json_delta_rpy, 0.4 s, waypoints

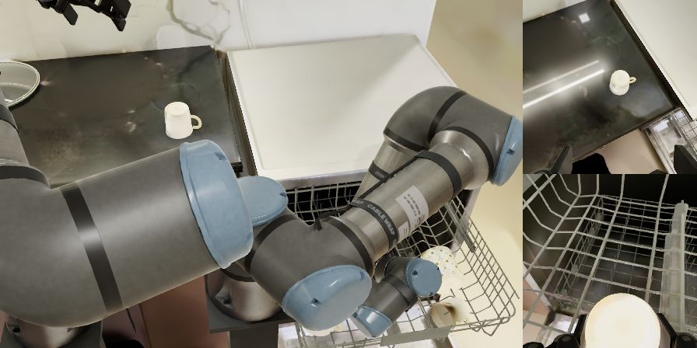R 237 -467 -297, 69 18 -70, 26 -96 1, 63. L 304 42 374, 43 -21 -88, -42 -91 1, 88. Camera -593 -97 805, 74 -11 -67, -15 -99 0

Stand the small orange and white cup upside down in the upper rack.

{"right": {"position": {"x": -5.6, "y": -1.5, "z": 5.5}, "rotation": {"roll": 0.4, "pitch": 0.5, "yaw": 0.0}, "grip": 0.99}, "left": {"rotation": {"roll": 0.0, "pitch": 0.0, "yaw": -0.1}}}
